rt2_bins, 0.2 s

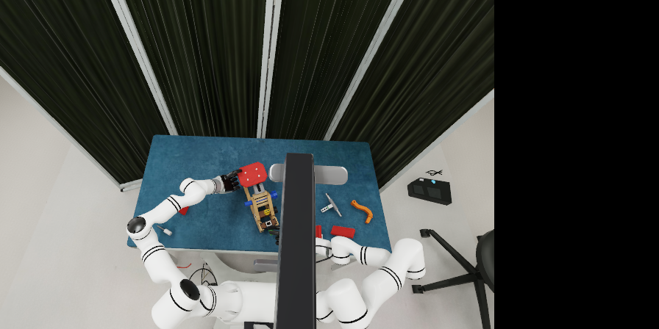R 285 -40 136, 14 97 20, 48 11 -87, 39, tips -9 72 133, -8 132 140, -15 90 84, -33 89 79, -52 94 76. L 526 90 209, 58 -80 10, 24 5 -97, 16, tips -7 72 134, -5 113 140, 5 84 86, 23 85 82, 42 91 79. Camera -11 51 1268, 48 1 -88, 4 -100 1

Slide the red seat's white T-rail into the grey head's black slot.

0 131 122 123 110 119 123 142 128 128 128 128 128 128 128 128 128 128 128 128 128 128 128 138 127 128 134 129 132 255 128 128 128 128 128 128 128 128 128 128 128 128 128 128 128
